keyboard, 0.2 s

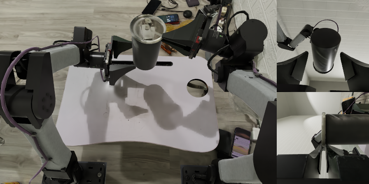R 62 406 330, -92 -9 37, -10 99 -2, 9. L -39 530 353, 99 10 -4, 4 4 100, 87. Camera 956, -3 92 39, 100 4 0

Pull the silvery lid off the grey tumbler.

R> x9 L> d17 f1 w1 e2
